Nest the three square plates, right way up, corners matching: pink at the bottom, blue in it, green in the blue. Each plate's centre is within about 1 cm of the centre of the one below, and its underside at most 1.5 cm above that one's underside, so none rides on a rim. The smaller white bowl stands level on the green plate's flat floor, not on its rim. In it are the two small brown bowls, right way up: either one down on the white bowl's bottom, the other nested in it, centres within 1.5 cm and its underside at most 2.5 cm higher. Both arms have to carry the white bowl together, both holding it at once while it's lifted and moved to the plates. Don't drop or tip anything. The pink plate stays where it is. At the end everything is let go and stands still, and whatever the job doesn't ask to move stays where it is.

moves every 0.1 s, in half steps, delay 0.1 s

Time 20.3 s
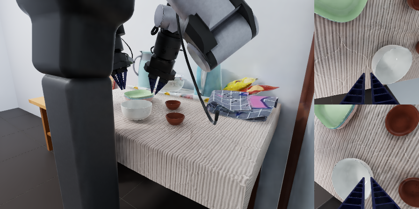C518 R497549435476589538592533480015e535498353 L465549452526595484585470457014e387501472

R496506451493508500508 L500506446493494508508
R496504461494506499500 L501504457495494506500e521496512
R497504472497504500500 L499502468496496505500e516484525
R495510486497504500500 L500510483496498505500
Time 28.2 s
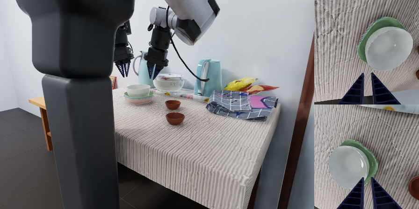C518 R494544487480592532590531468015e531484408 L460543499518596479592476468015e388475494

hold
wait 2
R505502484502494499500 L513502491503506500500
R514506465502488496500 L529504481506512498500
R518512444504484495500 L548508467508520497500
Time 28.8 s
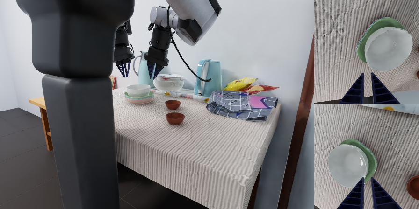C518 R495543485480592533591530471015e533484406 L461544499518596480591476466015e390476494

R519512434505480494500 L553510464510522497500
R517512438504482495500 L548510464510520497500
R518512440504482495500 L548510467510520497500
R520514436505480494500 L553510464510522497500
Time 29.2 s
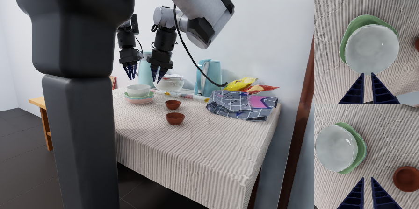C518 R500546473480592533595527484015e540486395 L471546492517597484585477452015e397478494

R521514430505480494500 L556510461509524496500
R519514431505480494500 L554510462510524497500
R521514430505480494500 L554512462510524497500
R519514431504480495500e515502429 L554510462510524497500
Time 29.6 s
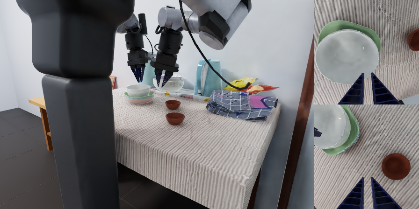C518 R504548460480592534597522498015e546486382 L482548485517598489575480437015e408481493

R522512432502480493540e512500429 L556512464510522497540
R523512433504480492540 L557512463510522497540
R523512433507480492540 L553512464510524497540
R522512432505480494540 L553510464510524497540
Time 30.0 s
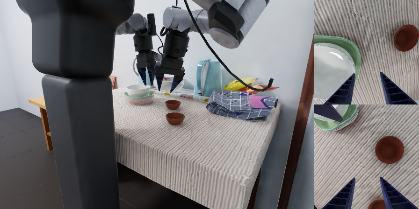C518 R510551444479592534597516516060e549484365 L494550476518598494562484423060e420482490

R522512432505480494538 L556510464510522497538
R520512433505480494522 L556512464510522497523
R521514430504480495507 L554512465512522496508
R523512431504480495500 L553512464512522496500
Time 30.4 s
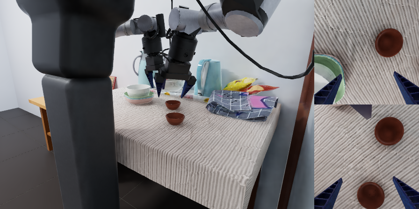C518 R514553432479592534595511529097e551478352 L504552470519598498550488414097e430483486

R522512432502482493500 L553512464510522497500
R512508459502490496500e495478459 L532506479506514498500
R507514470504488495500 L526514488507514500500
R509520468505484494500 L529524489509516498500
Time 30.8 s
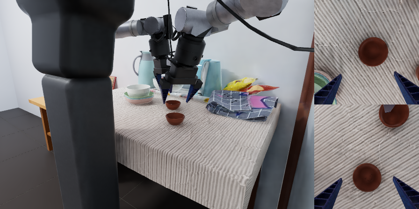C518 R518555422479592534592506540097e552471341 L513554464521598501538493408097e438483481

R509524461502484496500 L529526481508516497500
R507520470502488496500 L522522489506514498500
R504512482 L511510494504508499500
R498514494500496500500 L507510500504506499500
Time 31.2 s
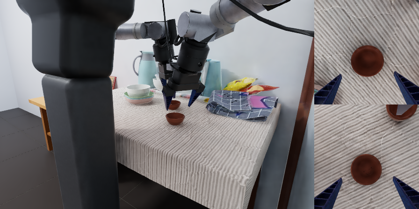C518 R520559416479592534587502548097e551468337 L518559462523597504529497404097e442483478

R495516504502494499500 L506514501504506499500
R496518505 L504516499503506500500
R496514505502496499500 L504514499e506492501
R498512504502494499500 L504514499502504499500e507490502
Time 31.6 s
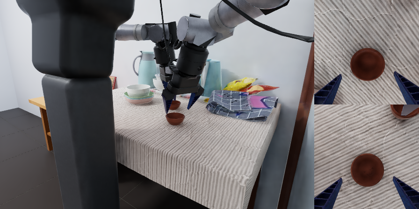C518 R519561416478592534586501551097e550469337 L519561462523597504526498403097e443483477

R496512505 L502512503504506499500
R496512505502496499500 L501512504
R498510504 L504508502502504499500
R498506504 L504504499
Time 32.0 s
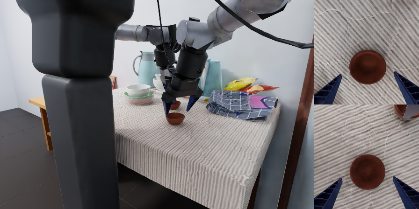C518 R519564416478591534585500553097e550471337 L519563462523597505523500403097e444482477

R500502503
hold
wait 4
L503512500
L507526502
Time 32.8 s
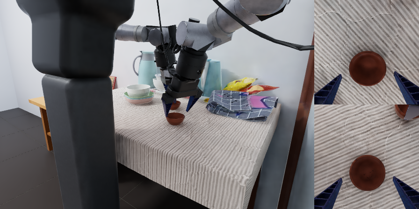C518 R519564417478591534584500554097e549472337 L520564462524597505522500402097e444483476

L502524503
L502516503
L503508500501500502460
L500504500501500502460
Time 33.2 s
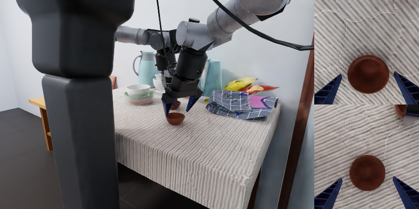C518 R519564417478591534584500554097e549472337 L520568463524597505522500402091e445484475

L500498500500500500460
L501498502500500500460
L500498503500500500460
L500498503500500500460
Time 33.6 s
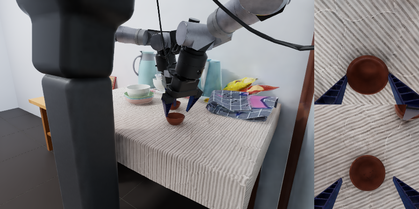C518 R519564417478591534584500554097e549472337 L520568462523597505522500402073e445484475

L495476506
L487454509
L469436525
L452430536
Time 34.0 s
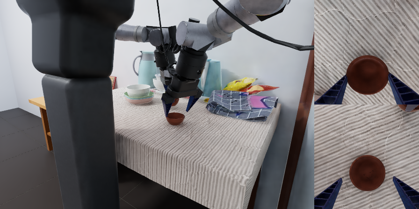C518 R519564417478591534584500554097e549472337 L518563464523597505522500402073e443482478

L445428543
L444430539
L454444532
L465458523
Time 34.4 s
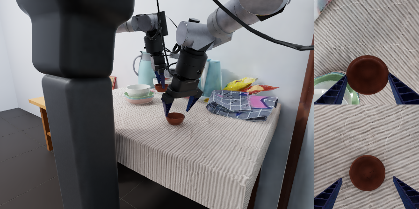C518 R519564417478591534584500554097e549472337 L506549473523597506522501402073e432476489

L482478509
L495492504
hold
hold
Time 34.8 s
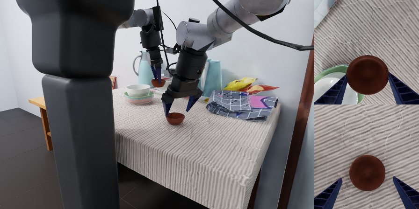C518 R519564417478591534584500554097e549472338 L503545475523597506522500402073e427474492

hold
R496514505 L483500510
R494526512 L465502523
R494522509 L448502538
R498514504 L444502539
R498510501 L451500534
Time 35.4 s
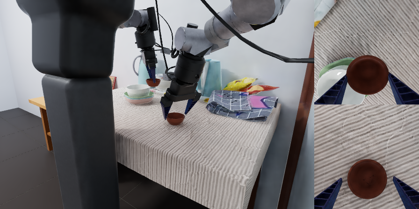C518 R518568419478591534584500554097e548475339 L495545481523597505522500402073e420473495

R500506500500500500460 L451502531
R500502500500500500460 L447502536
R500500500500500500460 L449504535
R499500498500500500460 L455522530e450512497
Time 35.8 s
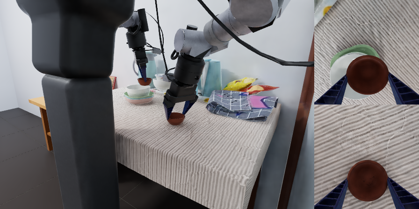C518 R518569419478591535584500554073e548476339 L485545488523597505522500402073e408472497

R499500498500500500460 L457542529e451520491
R499500498500500500460 L467536519
L486540511
L496556505
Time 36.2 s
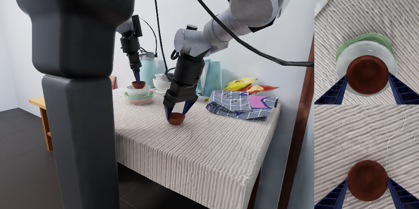C518 R518569419478591535584500554073e548476339 L478551493523597505522500402073e400474496

L493558500
L494542499
R496478508 L499526498
R492454516 L499518498
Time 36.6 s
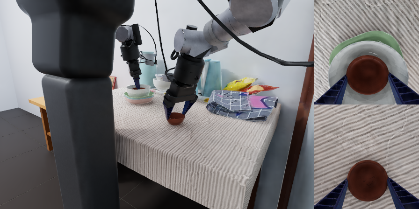C518 R517568419478591534584500554073e548476340 L477561494523597505522500402073e400478494

R484444539 L500510500500500500514
R477448549 L499504498500500500508
R472448556 L499502498500500500506
R469440563 L499480498
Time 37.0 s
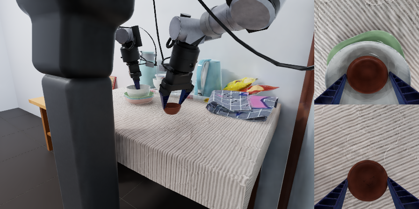C518 R514559425478592534585500553073e550477345 L478562494523597505522500402079e400478494

R465432573 L499456498
R469444563 L493436508
R480460544 L485430516499500496500
R487474527 L483438517e468476507
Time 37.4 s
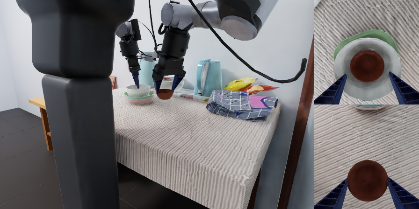C518 R507548437478591534584500554073e551481358 L476553494523597505522499403079e398474496

R493484518e495510521 L471450524498500494500e454478502
R498496507e496510508 L455462526494500492500
L447464536494500492500
L449462532494500492500
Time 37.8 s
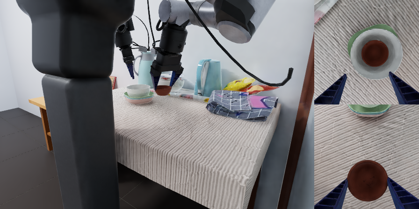C518 R506545440478591535584500554073e550482362 L467542500529596501522494403079e386466496

L447462536494498492500
L449464535494500492500
L452466536495498494500
L458472531498498494500
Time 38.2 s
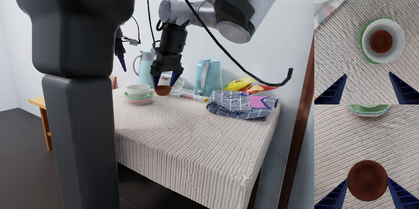C518 R506545440478591535584500554073e550482362 L458535505533594497521489403079e375458494

L465478526498498494500
L470482520
L477486517498500497500
L484488512e487496492
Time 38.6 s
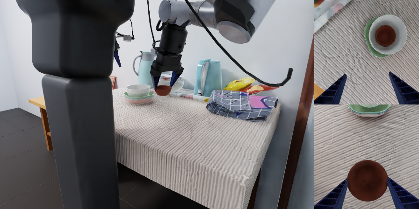C518 R506545440478591535584500554073e550482362 L452530510537593495521487403079e369452492

L485492513e490498493
L489492508499498498500
L489494508
L489494508
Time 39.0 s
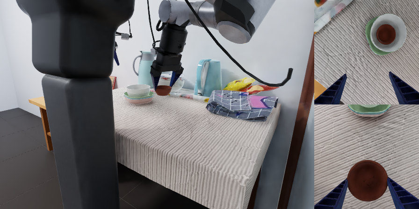C518 R506545440478591535584500554073e550482362 L449529512538592494521485403079e366451491

L490494507499500498500
L492494509
L492496509
L495498504
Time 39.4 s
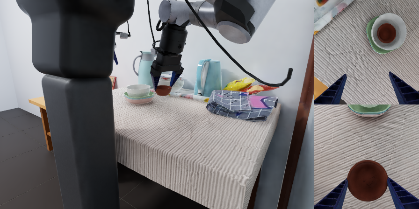C518 R506545440478591535584500554073e550483362 L447527513539592494521485403079e365449490

hold
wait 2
R490498520
R478498538500498500490
R469498555
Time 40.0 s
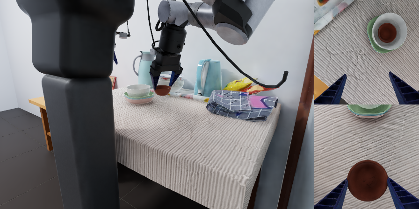C518 R505545442478591534584500554073e550484365 L447527513539592494521485403079e365449490

R468500561500496500490
R470500560
R471500559
R468500561500498500490
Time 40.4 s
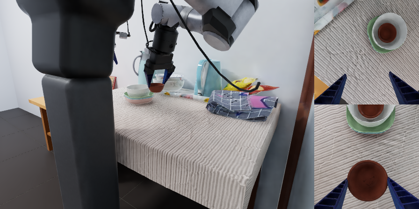C518 R497545456477591534583500556073e545487380 L447527513539592494521485403079e365449490

R466500562
R468500561500496500490
R466500562
R468500561e461504558
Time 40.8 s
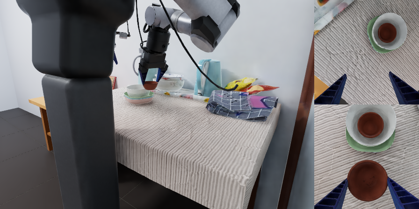C518 R491545467476591534582500558073e540488392 L447527513539592494521485403079e365449490

R468500561500496500490e457502556
R468500561
R469498563
R468502561500498500490
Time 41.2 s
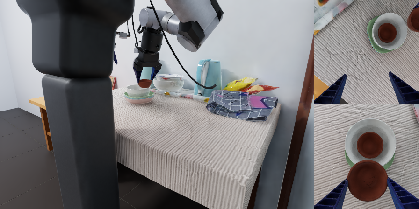C518 R483545481475591533581501559073e530488405 L447527513539592494521485403079e365449490

R467508564500496500490
R468510558
R478532544
R483554535
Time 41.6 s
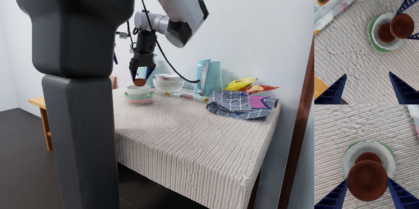C518 R476548492474591533579501561073e523486413 L447527513539592494521485403079e365449490

R495544516e489490516
R498532504e502488509
R505530504
R502528499
